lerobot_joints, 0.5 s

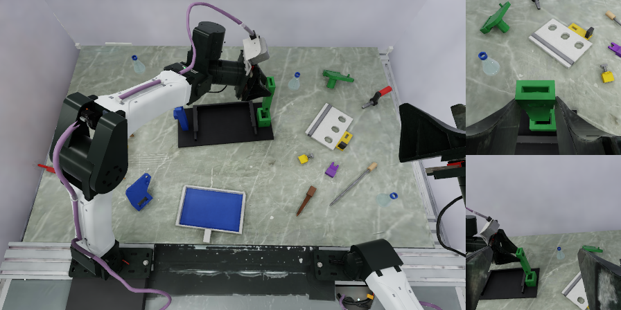R joints 14 23 54 -20 6 11, 193 -272 430, 97 12 21, 17 -96 -22, 90. L joints -30 124 94 4 50 21, 432 -85 173, 12 -95 -27, -99 -12 -1, 34. Camera 1 -1 720, 39 1 -92, 1 -100 0
{"right_j1.pos": 13.5, "right_j2.pos": 22.6, "right_j3.pos": 54.2, "right_j4.pos": -20.0, "right_j5.pos": 5.7, "right_j6.pos": 11.4, "right_grip.pos": 100, "left_j1.pos": -30.0, "left_j2.pos": 123.5, "left_j3.pos": 94.1, "left_j4.pos": 4.2, "left_j5.pos": 50.2, "left_j6.pos": 20.5, "left_grip.pos": 38}

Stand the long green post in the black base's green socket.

{"right_j1.pos": 13.5, "right_j2.pos": 22.6, "right_j3.pos": 54.2, "right_j4.pos": -20.0, "right_j5.pos": 5.7, "right_j6.pos": 11.4, "right_grip.pos": 100, "left_j1.pos": -30.2, "left_j2.pos": 124.1, "left_j3.pos": 90.7, "left_j4.pos": 8.8, "left_j5.pos": 50.7, "left_j6.pos": 20.4, "left_grip.pos": 0}
